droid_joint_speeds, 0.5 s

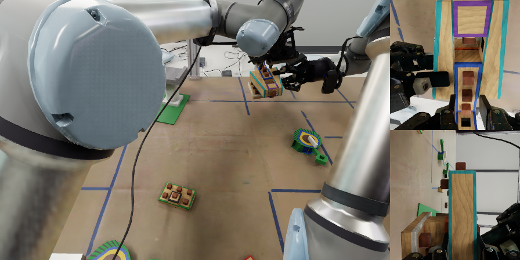R joints 63 -51 74 -38 -35 101, 618 -296 218, -10 98 -14, -4 14 99, 32. L joints -131 -133 -55 -54 105 138, 634 -256 255, 50 -11 -86, -4 99 -15, 31. Camera -67 -31 587, 74 2 -67, 2 -100 -1

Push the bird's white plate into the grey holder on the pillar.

[0.00, 0.00, 0.00, 0.00, 0.00, 0.00, 1.00, 0.00, -0.01, 0.00, 0.01, 0.00, 0.00, 0.65]
